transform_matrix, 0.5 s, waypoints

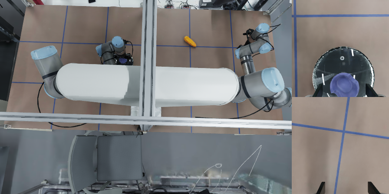R 471 -810 168, -9 -8 -99, 14 -99 6, 87. L 389 203 141, 0 0 -100, -1 -100 0, 87. Camera -248 11 1616, 21 -1 -98, 2 -100 1
right matrix: 0.987 0.138 -0.087 0.471 0.132 -0.988 -0.075 -0.810 -0.096 0.063 -0.993 0.168; gripper: 0.087
left matrix: 1.000 -0.013 -0.001 0.389 -0.013 -1.000 -0.003 0.203 -0.001 0.003 -1.000 0.141; gripper: 0.087

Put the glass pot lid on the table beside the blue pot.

left matrix: 1.000 -0.014 -0.001 0.389 -0.014 -1.000 -0.004 0.205 -0.001 0.004 -1.000 0.123; gripper: 0.084
